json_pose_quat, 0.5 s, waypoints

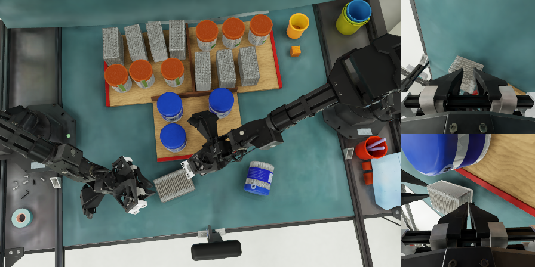R -146 30 40, -20 55 -81, 28 -76 -58, 0. L -184 159 45, -19 -52 -83, 87 30 -39, 18. Camera -236 12 930, 21 -1 -98, -10 -99 -1
{"right": {"position": [-0.146, 0.030, 0.040], "rotation": [0.301, -0.938, -0.167, 0.051], "gripper": 0.000}, "left": {"position": [-0.184, 0.159, 0.045], "rotation": [0.064, 0.517, 0.805, -0.284], "gripper": 0.018}}

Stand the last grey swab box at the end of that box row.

{"right": {"position": [-0.142, 0.027, 0.042], "rotation": [0.299, -0.939, -0.163, 0.050]}, "left": {"position": [-0.185, 0.163, 0.041], "rotation": [0.061, 0.520, 0.805, -0.279]}}
